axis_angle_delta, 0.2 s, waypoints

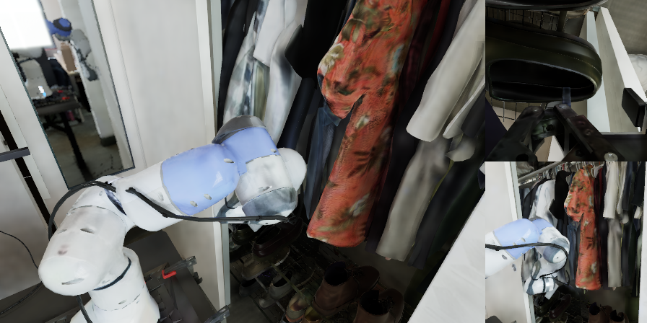R 483 222 -117, 1 29 -96, -97 -24 -9, 54. Camera 8 -481 737, 48 69 -54, 82 -57 0

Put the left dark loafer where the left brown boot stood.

position: 0.4 0.3 0.7; rotation: 0.53 -0.50 0.69 0.4
